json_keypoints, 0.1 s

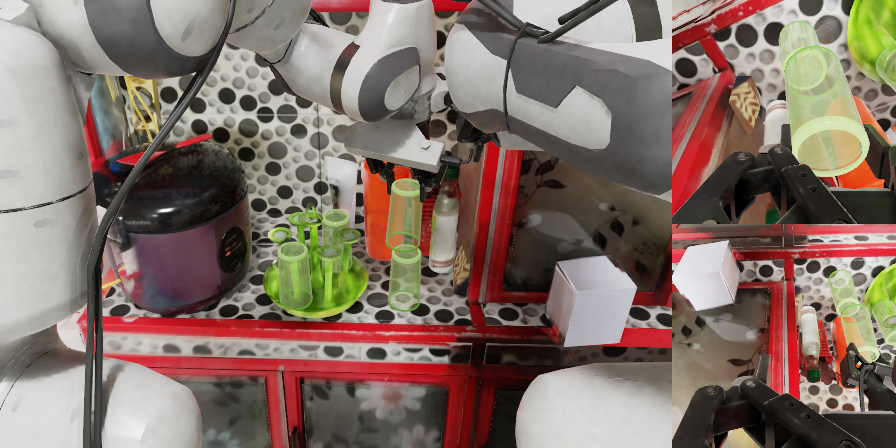R 354 -177 407, 49 0 -87, 2 100 2, 87. L 564 -66 239, 25 -7 -97, 38 92 3, 53. Camera -308 -6 738, 84 6 -54, 5 -100 -2
{"right": {"points": [296.0, -178.0, 511.4, 353.3, -230.9, 405.6, 355.4, -123.8, 407.4]}, "left": {"points": [534.4, -57.2, 354.8, 578.4, -32.6, 240.0, 550.5, -99.6, 238.0]}}

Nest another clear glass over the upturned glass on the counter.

{"left": {"points": [535.8, -55.8, 346.6, 574.5, -55.9, 231.9, 560.7, -85.4, 231.9]}}
